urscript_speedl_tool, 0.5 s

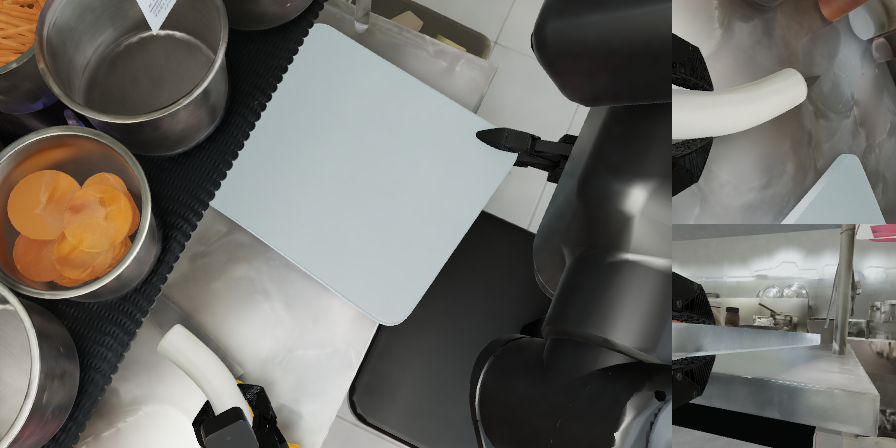R 227 982 411, -96 5 27, 6 100 6, 25. L -149 937 18, -37 72 59, 88 7 46, 40. Camera 1017, 0 96 27, 100 0 0

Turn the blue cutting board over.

speedl(in_tool([-0.023, 0.030, -0.012, 0.04, 0.05, 0.07]), a=5) # right
rq_move(255) # right
speedl(in_tool([0.000, 0.000, 0.000, 0.00, 0.00, 0.00]), a=5) # left
rq_move(255) # left
